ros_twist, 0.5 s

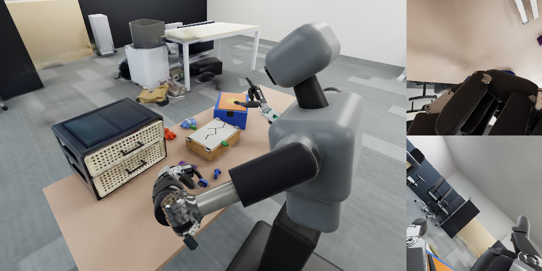R 392 -279 241, 88 32 35, -4 -69 73, 104, tips 23 -34 158, 11 101 145, -2 34 79, -16 33 80, -26 24 71. L 290 165 38, -52 -49 -71, 58 -81 13, 13, tips -24 31 158, -10 53 146, 2 34 81, 17 33 81, 27 23 72. Camera -56 613 679, 49 -64 -59, -80 -61 0

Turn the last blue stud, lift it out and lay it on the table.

right_twist: {linear: {x: 0.000, y: 0.000, z: 0.000}, angular: {x: 0.00, y: 0.00, z: 0.00}}
right_gripper: {position: 0.104}
right_thumb: {thumb_x: 0.000, thumb_y: 0.000, thumb_z: 0.000}
right_index: {index_x: 0.000, index_y: 0.000, index_z: 0.000}
right_middle: {middle_x: 0.000, middle_y: 0.000, middle_z: 0.000}
right_ring: {ring_x: 0.000, ring_y: 0.000, ring_z: 0.000}
right_little: {little_x: 0.000, little_y: 0.000, little_z: 0.000}
left_twist: {linear: {x: 0.002, y: 0.000, z: -0.015}, angular: {x: 0.00, y: 0.00, z: 0.00}}
left_gripper: {position: 0.000}
left_thumb: {thumb_x: 0.000, thumb_y: 0.000, thumb_z: 0.000}
left_index: {index_x: 0.000, index_y: 0.000, index_z: 0.000}
left_middle: {middle_x: 0.000, middle_y: 0.000, middle_z: 0.000}
left_ring: {ring_x: 0.000, ring_y: 0.000, ring_z: 0.000}
left_little: {little_x: 0.000, little_y: 0.000, little_z: 0.000}
